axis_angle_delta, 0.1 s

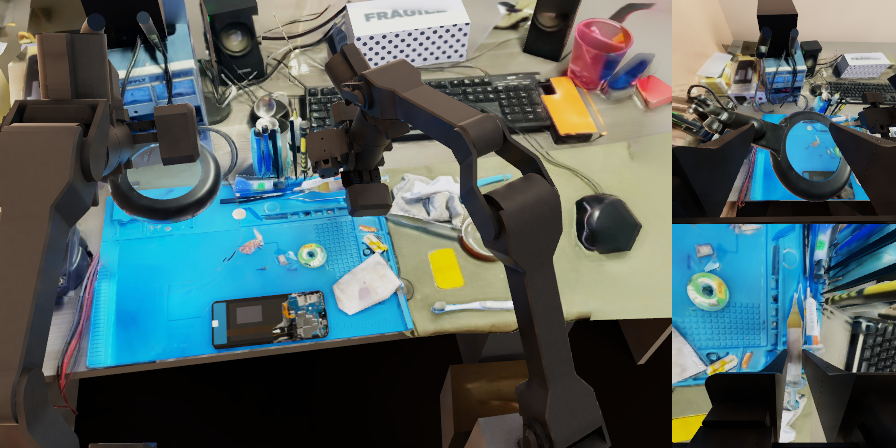R 449 -64 57, 19 18 -96, 98 3 20, 14. L 343 221 302, 75 -1 -66, 1 -100 2, 86. Camera -223 53 859, 59 -8 -80, -14 -99 0

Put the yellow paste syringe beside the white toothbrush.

right position: -0.1 -0.1 1.2; rotation: 0.26 -0.95 0.18 0.3; gripper: 0.0
